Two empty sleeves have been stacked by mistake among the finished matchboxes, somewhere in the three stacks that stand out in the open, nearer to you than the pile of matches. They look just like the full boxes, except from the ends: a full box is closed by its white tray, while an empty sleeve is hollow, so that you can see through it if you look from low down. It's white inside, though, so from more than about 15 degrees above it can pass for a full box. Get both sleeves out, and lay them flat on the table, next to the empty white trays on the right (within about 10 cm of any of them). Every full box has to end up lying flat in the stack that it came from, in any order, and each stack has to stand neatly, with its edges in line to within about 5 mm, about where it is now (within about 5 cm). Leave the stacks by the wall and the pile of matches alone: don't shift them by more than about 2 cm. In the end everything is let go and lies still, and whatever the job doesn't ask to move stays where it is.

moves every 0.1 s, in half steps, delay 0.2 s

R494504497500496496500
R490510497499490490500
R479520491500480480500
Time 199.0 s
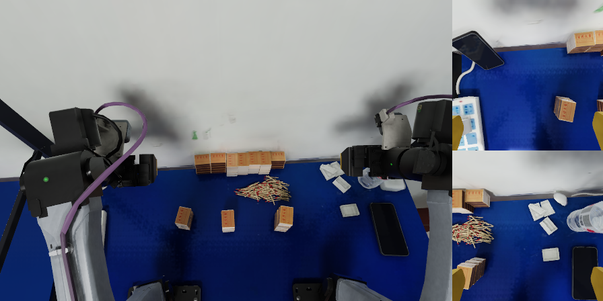C562 R582640313500587549600500500093 L444640309498588548600501501093

R469522488502470470500
R466520484507466463500
R470514484509464459500
R472514484512464455500
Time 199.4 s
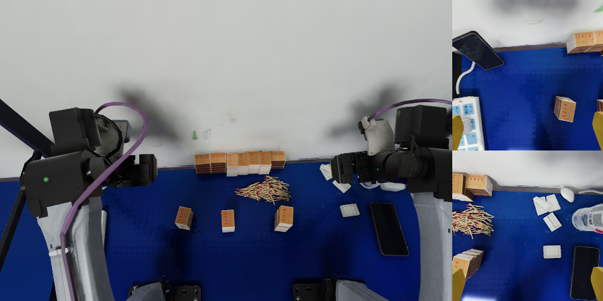C562 R577645311500589545599494511093 L444640309498588548600501501093

R473516487510464455500
R473516489510464455500
R475514489510466455500
R475512487511468457500
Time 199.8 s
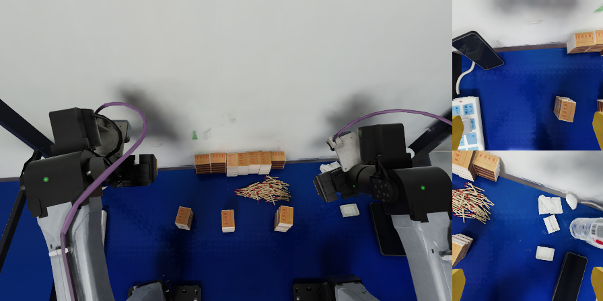C562 R569650307506588546592477532093 L444640309498588548600501501093

R476510485511468457500
R476508485511470459500
R476508485511472461500
R476508485511472461500
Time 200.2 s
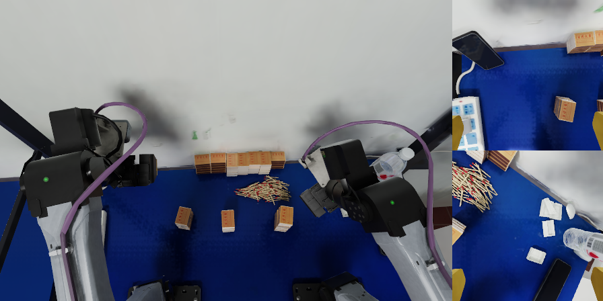C562 R562655304512586549577460550093 L444640309498588548600501501093

R478508483511472461500
R476508483511472461500
R476508481511474461500
R476510479511472461500
